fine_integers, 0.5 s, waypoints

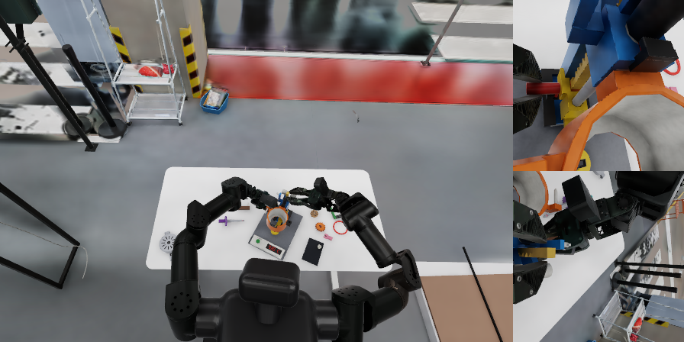R 537 -119 256, 40 77 -50, 89 -46 0, 24. L 563 -68 72, 6 -56 -82, -83 43 -36, 15. Camera -109 45 1399, 56 -1 -83, 2 -100 2
53718,-11895,25568,-19986,-12220,-11576,2441,56337,-6782,7172,13395,-24635,8089,1461

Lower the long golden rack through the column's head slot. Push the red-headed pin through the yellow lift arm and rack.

53725,-11903,25568,-19992,-12230,-11586,2419,56411,-6677,7185,13460,-24558,8102,2623
